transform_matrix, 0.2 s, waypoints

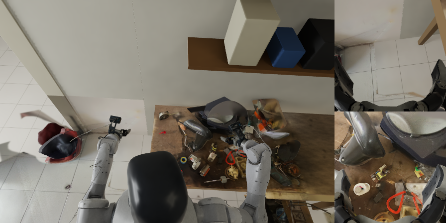R 459 -446 244, 75 31 -58, 40 -92 3, 115. L 558 245 148, 81 -11 -57, -16 -99 -4, 126. Camera -89 -23 1294, 56 -3 -83, -2 -100 3
right matrix: 0.519 0.401 0.755 0.459 0.258 -0.915 0.309 -0.446 0.815 0.034 -0.579 0.244; gripper: 0.115
left matrix: 0.559 -0.160 0.814 0.558 -0.120 -0.987 -0.111 0.245 0.821 -0.035 -0.570 0.148; gripper: 0.126

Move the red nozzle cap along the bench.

right matrix: 0.504 0.487 0.714 0.470 0.369 -0.868 0.332 -0.414 0.781 0.096 -0.617 0.230; gripper: 0.072
